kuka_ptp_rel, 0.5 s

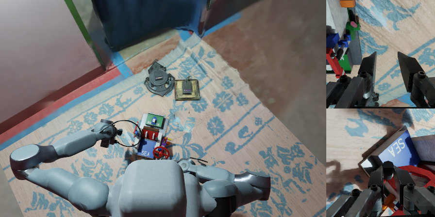R joints -52 43 -47 117 -53 -21 -35, 201 12 159, 25 50 -83, 61 58 54, 15. L joints -8 -23 80 -112 68 -31 40, 383 268 220, 24 -5 -97, 23 97 0, 29. Camera 48 -24 1555, 35 0 -94, 0 -100 0

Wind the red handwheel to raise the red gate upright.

R: PTP_REL {A1 2.60, A2 3.97, A3 0.41, A4 -0.23, A5 0.09, A6 -1.27, A7 -4.81}
R: GRIP(0.0)
L: GRIP(29.2)
